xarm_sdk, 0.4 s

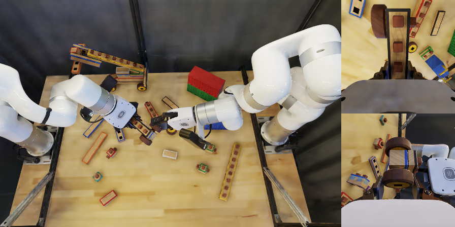R -14 -10 211, 0 92 -40, -3 40 92, 51. L 8 78 194, 0 -43 -91, 71 -64 30, 31. Camera -350 -63 988, 44 0 -90, -4 -100 -2
right.set_servo_cartesian([-13.9, -9.7, 211.0, 113.6, 1.5, -179.4])
right.set_gripper_position(486)
left.set_servo_cartesian([7.8, 77.5, 193.5, 161.7, 17.5, 42.1])
left.set_gripper_position(300)

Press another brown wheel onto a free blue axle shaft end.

right.set_servo_cartesian([-17.5, -7.7, 210.1, 113.6, 1.4, -179.3])
right.set_gripper_position(385)
left.set_servo_cartesian([7.4, 77.8, 193.1, 161.6, 17.6, 42.1])
left.set_gripper_position(183)
